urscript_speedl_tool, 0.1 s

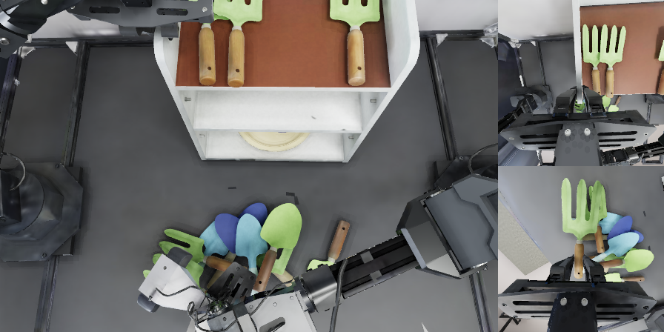R -67 689 -26, -15 98 10, 52 -1 85, 20. L -119 397 311, -2 94 34, 100 3 -2, 11. Camera 791, -2 95 31, 100 2 0

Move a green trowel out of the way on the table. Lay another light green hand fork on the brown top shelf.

speedl(in_tool([0.005, 0.026, -0.037, -0.01, 0.01, 0.13]), a=5) # right
rq_move(255) # right
speedl(in_tool([0.000, 0.000, 0.000, 0.00, 0.00, 0.00]), a=5) # left
rq_move(255) # left
